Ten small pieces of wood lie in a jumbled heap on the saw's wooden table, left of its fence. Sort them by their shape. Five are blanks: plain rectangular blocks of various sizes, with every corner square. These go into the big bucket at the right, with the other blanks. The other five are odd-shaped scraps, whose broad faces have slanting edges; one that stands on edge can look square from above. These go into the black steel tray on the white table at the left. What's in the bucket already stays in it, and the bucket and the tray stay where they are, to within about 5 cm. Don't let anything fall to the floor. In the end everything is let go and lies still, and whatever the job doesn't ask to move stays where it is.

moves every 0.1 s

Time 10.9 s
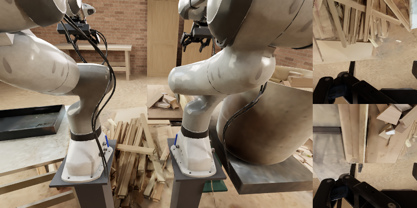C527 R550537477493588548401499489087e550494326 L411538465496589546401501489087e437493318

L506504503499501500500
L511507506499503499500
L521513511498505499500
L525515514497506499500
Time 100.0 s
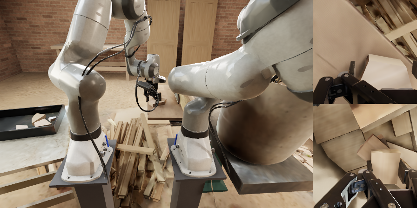C527 R614564427500600500474500403043e561505320 L497633498499600500427500568085e464485423

R501503500501500500513 L501504502501500500460
R501501500500500500513 L500502501500501500460
R500501500500500500507 L500501500500501500460
R500494500 L500493501500500500460
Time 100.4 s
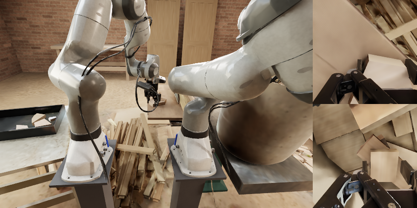C527 R614565427500600500474500403056e561505320 L497633498500600500427500569068e463485423

R500487500 L500485501500500500460
R500476500 L496472499500499500460
R499470500 L492465498500498501490
R498461501 L477463493500492501490
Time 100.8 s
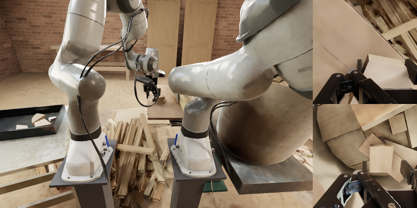C527 R614554427500600501474501404056e561504321 L494622498500600500424500566068e458479417

R497454502 L464464491500486501490
R488453510499505500532 L454466488500485500490
R480457516499510500532 L455465488500485500490
R473465523499513500528 L457466489500485500490
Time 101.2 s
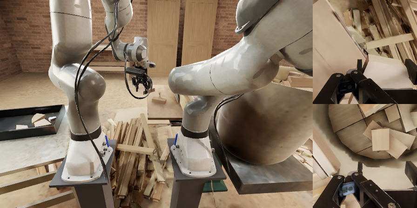C527 R608536432501600500464501407074e561497326 L477607494500600500411500546067e446471405

R472469524500514501519 L457467490500484501490
R476476520500511501509 L465473491500487501490
R480480515499509500500 L472478492500491501490
R490490507500505500500 L488490496500495500490
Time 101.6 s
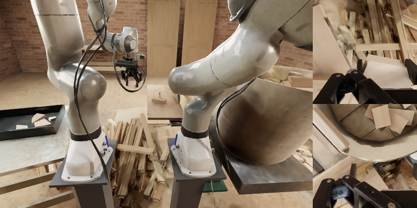C527 R599527440501600500450500413087e559489332 L463596491500600500404500530067e435467395

R497497502 L496498499
R501501498 L502502500
L501501501
hold
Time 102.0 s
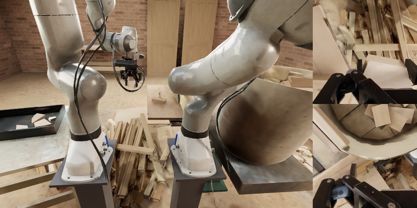C527 R599526440501600500450500413087e559489332 L463596490500600500404500529067e434466394

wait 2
R494503504 L493502499
R488506508 L486503497500499500490
R479510515500499501500 L475505494500497500490
R475512518 L470505492500497500490
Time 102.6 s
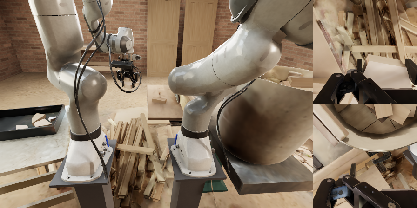C527 R593529444500600500451500413087e560489333 L455598489500600499403500526067e433466393

R475514520 L467505491500497500490
R475514520500499500500 L468506492501496500490
R475515519 L469506492501496500490
R475516519 L469506491500497500490
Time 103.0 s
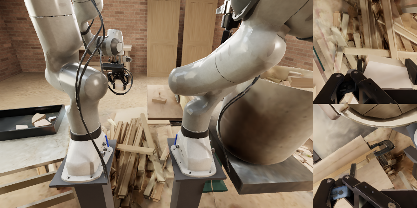C527 R582536452500600500452500412087e561487335 L442601486500600500402500520067e429466391

R477518519500499500500 L468505492500497500490
R477518519 L468505492500497500490
R477518519 L469506491501497500490
R477519519500499500500 L469506492501497500490
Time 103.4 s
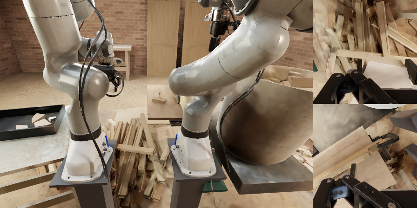C527 R572543459501600500454500411087e562483340 L428603482500600500401500515067e426466389

R479520519 L469506492500497501490
R479521518500499501500 L468505492500496501490
R480522518 L469506493500496500490
R480522518 L469507492500497500490
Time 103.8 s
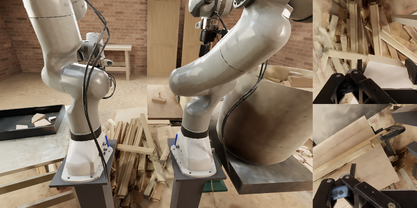C527 R564552466500600500456500410087e563479346 L414605479500600500400500509067e424466388

R480522518500499500500 L469507492500497500490
R480522518 L469507493500497500490
R480522518 L468507492500497500490
R480523518500499501500 L469507493500497500490
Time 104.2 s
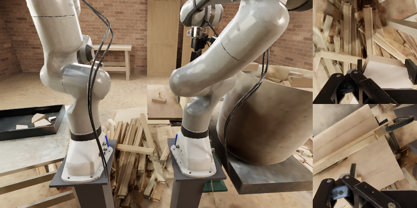C527 R555562473500600500457500410087e563474355 L401608475500600499400500503067e423466390

R480522518 L470506493500497500490
R480522518 L469506493500496500490
R480522518500499500500 L468507493500496500490
R480523518 L469507494500497500490
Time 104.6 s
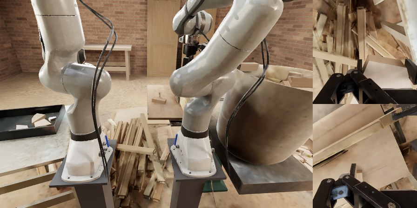C527 R546571480500600500459500409087e561470366 L387611472500600500400500497067e422467393

R481523519 L470507494500497500490
R481522519500499500500 L469506494500497500490
R480522519 L469506493500496500490
R480522518 L469507493500496500490
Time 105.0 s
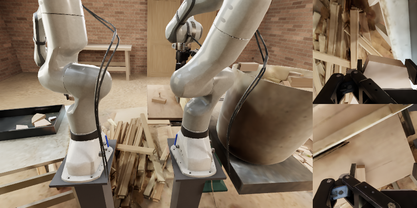C527 R538581487501600500461500408087e557466380 L374614469500600500400500491067e422468399

R481522518500500501500 L470507493500497500490
R481522519500499501500 L469507493500497500490
R480522519 L468506494500497500490
R480523519500499500500 L469507494500497499490
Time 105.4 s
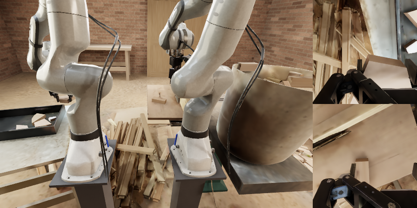C527 R530590495500600500462500407087e550465393 L360616466499600500401499486067e422471407

R480523519 L470507494500496499490
R481523519 L470507494500496499490
R481523518500499501500 L470507494500497500490
R481523518 L470507494500497500490
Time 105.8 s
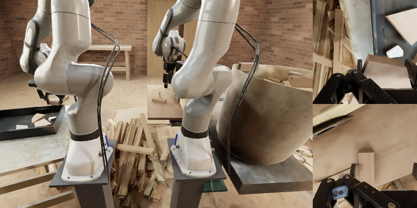C527 R521600501500600500464500407087e542467406 L347619462499600500402499480067e419475415

R481524518 L470507494500497499490
R482525518500499500500 L470507494500496499490
R482526517 L469507494500496499490
R483526516500499500500 L470507495500497499490e481511509
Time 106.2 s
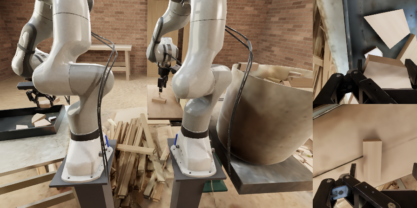C527 R513611508501600500465500406087e533471418 L333622459500600499403499475067e413480421

R485525516 L470507495500497499490e480511508
R485523515 L468506493500497500490
R492513509 L469507493500497500490
R498504503 L471507496500496499490
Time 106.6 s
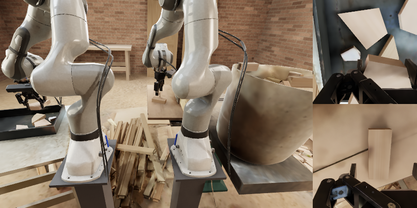C527 R508618512501600500466500406087e528476426 L320625456499600499405499470067e405485425

R502498500 L470507495500496499490
R502499500 L468506495500497499490
L469507494500497499490
L470507494500496499490
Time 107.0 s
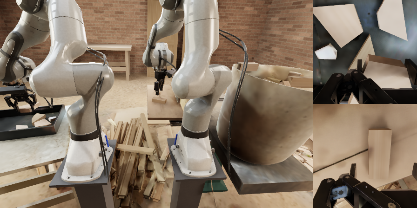C527 R508618512500600500466500406087e528476425 L306628452500600499407500464067e398491428

L483504498
L486503499501499500490
L485503498500498500490
L481504495
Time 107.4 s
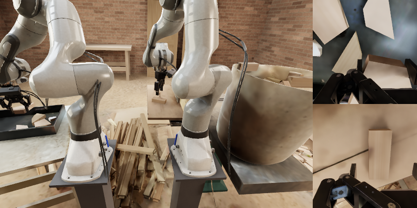C527 R509618512500600500466500406087e528476425 L299629451500600499408499461067e394495429

L487503498500499499490
L492501501501499499490
L493501499
L491503498500499500490
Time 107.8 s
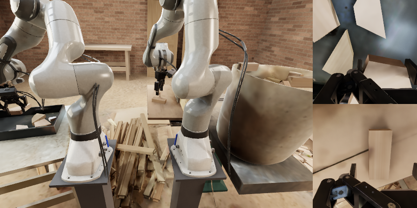C527 R509618512500600500466500406087e528476425 L295630450500600499408500460067e391498429

L492502499
L494501500500499500490
L494501499
L494501499500499499490
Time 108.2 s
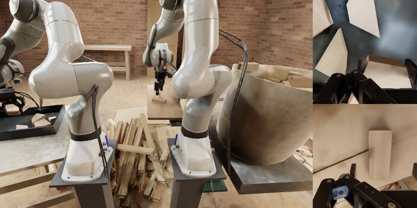C527 R509618512500600500466500406087e528476425 L292631449500600499409500459067e389500430

L496501500
hold
hold
hold
hold
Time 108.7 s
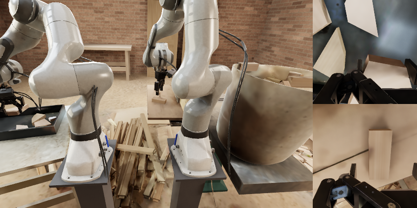C527 R509618512500600500466500406087e528476426 L291631449500600499409500459067e388501430

R500505500500499500478 L501506500
R500510500500499500478 L501511500
R500518501500500500481 L500521500
R499522501501500501492 L498526500
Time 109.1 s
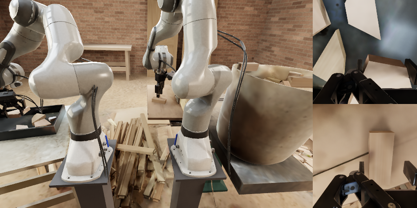C527 R509623512501600500466500406065e526478428 L292637449501600499409500458067e387504431

R499521501 L498527500
R499519500 L498525501
R499514500 L499517502
R499511501 L499513501
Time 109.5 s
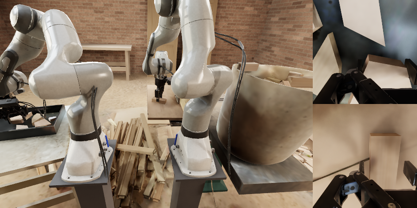C527 R509630512500600500466500406065e524481433 L292646449501600499409500458067e383509432

R499507501 L498508500
R499506500 L498507500
R499504500500500500460 L499505500500500501514
R499503501500500500460 L500503500500500501513
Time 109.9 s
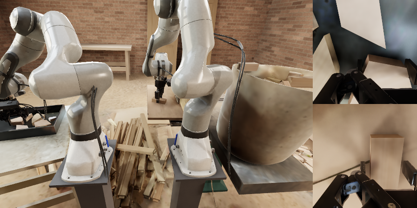C527 R509633512500600500466500406056e524483435 L291649449500600499409500458070e383511433

R499500501500500500460 L500501500500500500513
R499500500500500500460 L500500500500500500508
R499491499500500500460 L499498500
R499483499500500500460 L500496500
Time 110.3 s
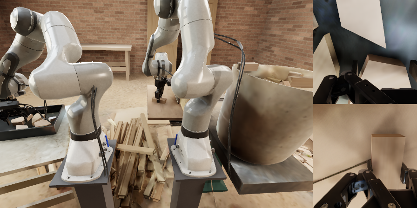C527 R509631512500600500467500406043e524482434 L291648449500600499409500458080e383511433

R500470499500500500460 L500493500
R502464498 L501491499
R501475498 L501493499
R503477496 L501493499
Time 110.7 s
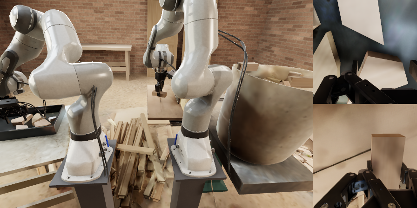C527 R509619512499600500467500406043e529476426 L291646450500600500409500458080e383509432

R505474495500501499490 L501492499
R507463493500502499490 L501490499
R505473494 L502493498
R511482490500504499490 L502494498
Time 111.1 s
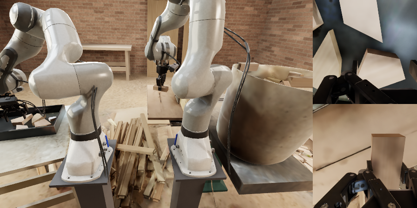C527 R511608510500600500464500407043e534471417 L291643449500600500409500458080e384507432

R517483486500507499490 L501492498
R521473482501507500490 L501488499
R514479486501505500490 L502491499
R514485487500505499490 L502492499
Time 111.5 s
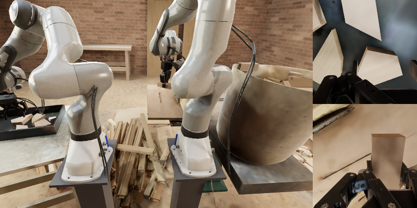C527 R518599505500600500455500410043e541467407 L291639450500600500409500458080e386505431

R517484485500507499490 L501490499
R522474481500507500490 L501486499
R517480485500504500490 L501489498
R514485487500505499490 L501490498500500500507e501492494
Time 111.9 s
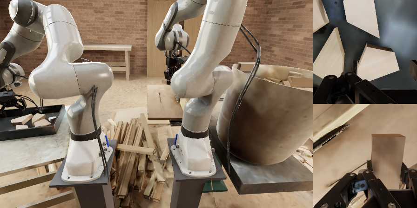C527 R525591499500600500448500415043e548465397 L291635449500600500409500458081e387503430

R516484486500507499490 L501489499500500500507
R522476480500507500490 L501485499500500500505
R516480485500505500490 L502489498
R515485487500505499490 L502492499
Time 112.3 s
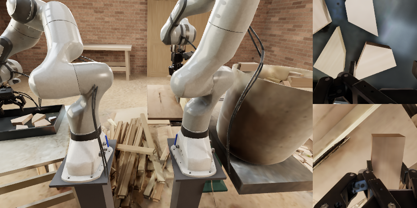C527 R532583493500600499440499420043e553465386 L291630449500600500409500458087e388499428

R516484486500507499490 L501490499
R522476481501507500490 L501487499
R516481485501505500490 L501490498
R514485486500505499490 L502493498
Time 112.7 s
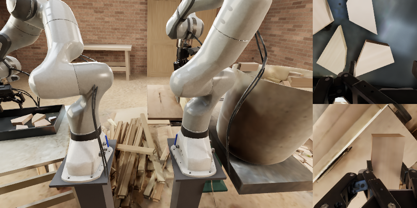C527 R540575487499600500433499426043e557467375 L291626449500600500409500458087e389497427

R516484486500506499490 L502493499
R522475482500507499490 L501490499
R516482485500505499490 L501492499
R514485487500505499490 L501494498
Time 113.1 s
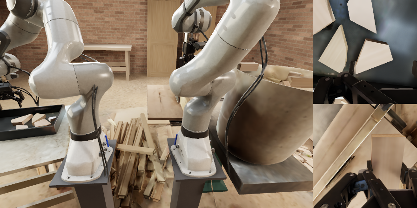C527 R547568481500600499427499432043e559470365 L291623449500600500409500458087e390496427

R515485487500506499490 L501495499
R518480484500506500490 L502494499
R514484487500505500490 L502495499
R508493494500503499490 L501498498
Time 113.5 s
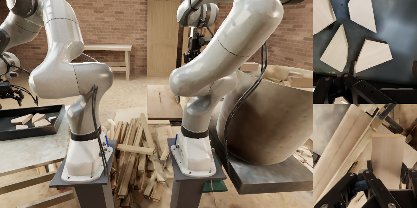C527 R553561476499600499422499438043e560472357 L291621450500600500409500458087e391495426

R507494495500502499490 L501498499
R507492494500503499490 L501498499
R507491493 L501498499
R506494495501502499490 L501498499
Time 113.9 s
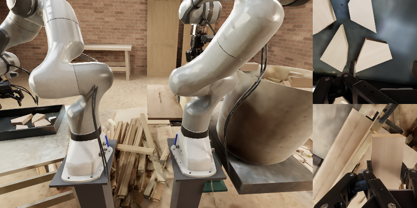C527 R555558474500600499420499440043e560474355 L291621449500600500409500458087e391495426

R505496496 L501498499
R505496496500502500490 L501498499
R504495496
R504495497500502500490 L500499500
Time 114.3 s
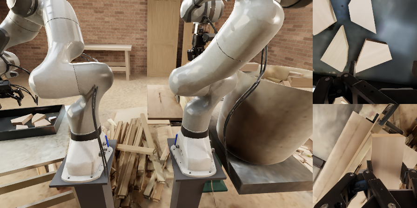C527 R557557472500600499418499442043e559474353 L291620449500600500409500458087e391495426

R503497497
R501499498
hold
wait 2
R504496497
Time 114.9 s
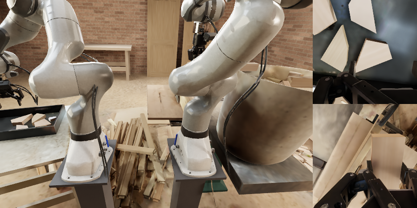C527 R558556472500600499418499443042e559475352 L291620449500600500409500458087e391494426

R508492493
R517483486
R522478481
R527472477
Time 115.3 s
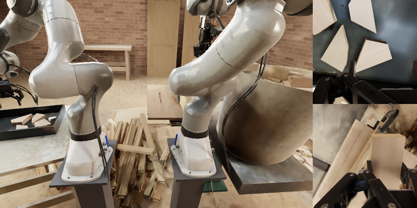C527 R565548466500600500418500443042e559478346 L291620449500600500409500458087e391494426

R529470475
R528474477
R525480480
R523486482
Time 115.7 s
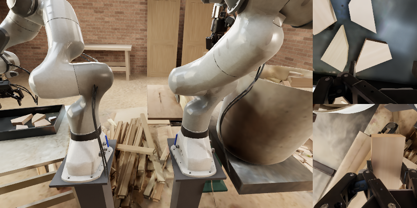C527 R576538457500600500418499443042e558483339 L291620449500600500409500458087e391494426

R524487481
R526489480
R526491479
R526495479
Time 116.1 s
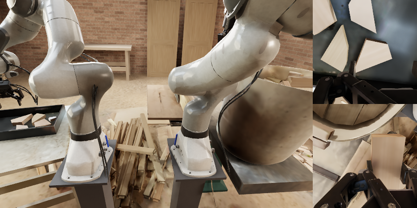C527 R586534448500600500418499443042e557486334 L291620449500600500409500458087e391494426

R527497479
R528500480
R527500480
R527500479
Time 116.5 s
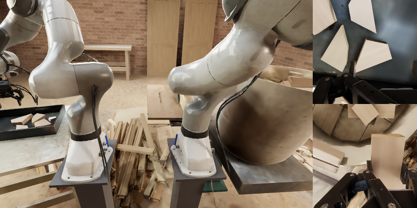C527 R597534440500600500418499443042e556490331 L291620449500600500409500458087e391494426

R527499479
R527500479
R527500480
R526506480
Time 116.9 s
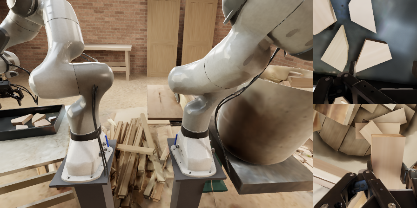C527 R609534431500600500418499443042e555492328 L291620449500600500409500458087e391494426

R525511481
R518522486
R512529492
R505534498
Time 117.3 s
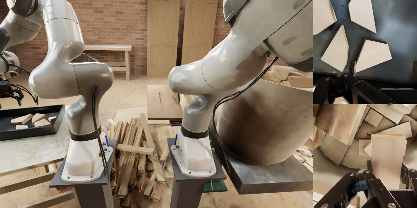C527 R615543426499600499418499443042e555495326 L291620449500600500409500458087e391494426

R502534500
R501532500
R501531500
R501523500
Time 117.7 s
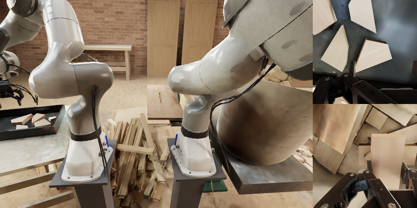C527 R615556426499600499418499443042e554497324 L291620449500600500409500458087e391494426

R501516500
R502509500
R501507500
R501504500500500499514
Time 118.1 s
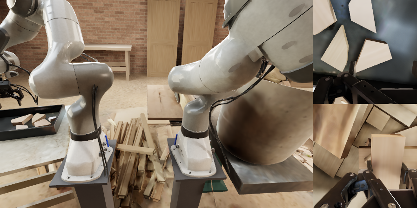C527 R615560426499600499418499443042e554498323 L291620449500600500409500458087e391494426

R501503500500500499513
R501501500501500499513
R501501500501500500507
R501494499
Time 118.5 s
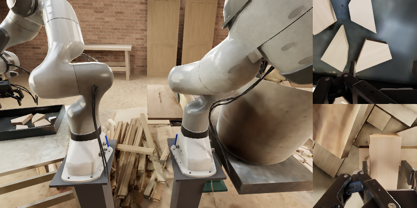C527 R615560426500600500418500443056e554498323 L291620449500600500409500458087e391494426

R501488499
R500475500
R498468500
R499459500499500500532
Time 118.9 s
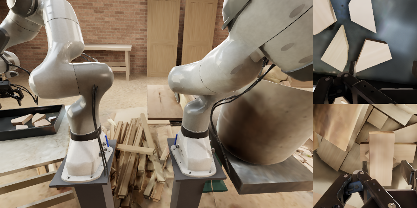C527 R615550426500600501418501443057e554497324 L291620449500600500409500458087e391494426

R499454500499500500532
R499455500499500500528
R499459500500500501518
R500472500500500501508
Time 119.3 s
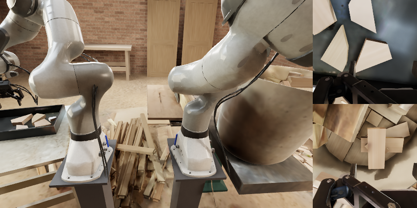C527 R615532426501600500418501443087e555493327 L291620449500600500409500458087e391494426

R500480500
R499492500
R500497500
hold
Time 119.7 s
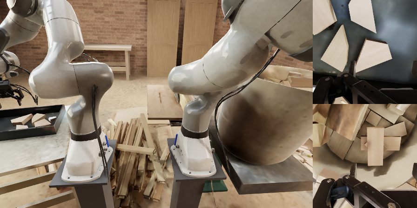C527 R615529426500600500418500443087e555492329 L291620449500600500409500458087e391494426

hold
hold
hold
hold
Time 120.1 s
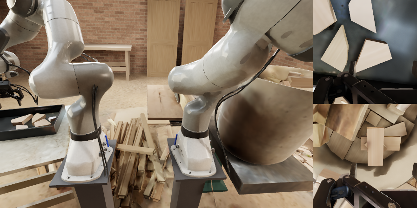C527 R615529426500600500418500443087e555492329 L291620449500600500409500458087e391494426

hold
hold
hold
hold
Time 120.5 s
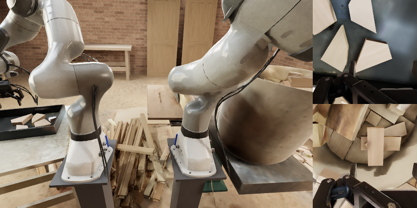C527 R615529426500600500418500443087e555492329 L291620449500600500409500458087e391494426

hold
hold
hold
hold
